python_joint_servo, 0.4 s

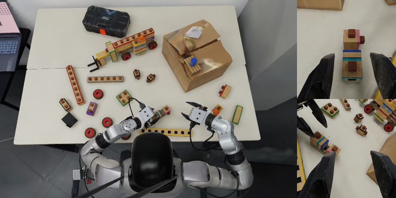R joints 6 -65 -28 -41 36 29 50, 255 -150 184, 54 70 -47, 84 -40 37, 45. L joints -35 38 -33 -37 -52 56 6, 260 -22 83, 45 -74 -50, -85 -52 -1, 45. Camera 14 3 1034, 32 0 -95, -2 -100 -1
right.servo_j([0.100, -1.127, -0.492, -0.707, 0.626, 0.513, 0.866])
right.gripper.move(0.045)
left.servo_j([-0.606, 0.669, -0.579, -0.637, -0.900, 0.975, 0.099])
left.gripper.move(0.045)

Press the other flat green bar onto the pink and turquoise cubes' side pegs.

right.servo_j([0.305, -1.078, -0.597, -0.772, 0.286, 0.319, 0.836])
right.gripper.move(0.056)
left.servo_j([-0.606, 0.670, -0.579, -0.637, -0.901, 0.975, 0.099])
left.gripper.move(0.047)
